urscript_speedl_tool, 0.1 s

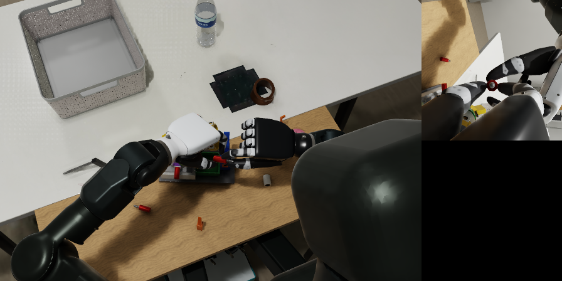R 27 857 418, -92 33 -21, -35 -94 6, 12, tips -22 59 215, -15 89 209, -21 60 145, -42 70 137, -64 81 133. L 16 866 427, 57 81 -14, 48 -19 86, 20, tips 24 97 184, 18 139 182, 26 99 132, 45 106 120, 66 117 112. Camera 1107, 0 88 48, 100 0 0

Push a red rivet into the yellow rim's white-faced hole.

speedl(in_tool([-0.010, -0.015, 0.009, -0.05, 0.01, 0.05]), a=5) # right
rq_move(255) # right
set_thumb([0.000, 0.000, 0.000]) # right
set_index([0.000, 0.000, 0.000]) # right
set_middle([0.000, 0.000, 0.000]) # right
set_ring([0.000, 0.000, 0.000]) # right
set_little([0.000, 0.000, 0.000]) # right
speedl(in_tool([-0.038, -0.012, -0.090, 0.05, -0.04, -0.02]), a=5) # left
rq_move(184) # left
set_thumb([0.000, 0.000, 0.000]) # left
set_index([0.000, 0.000, 0.000]) # left
set_middle([0.000, 0.000, 0.000]) # left
set_ring([0.000, 0.000, 0.000]) # left
set_little([0.000, 0.000, 0.000]) # left
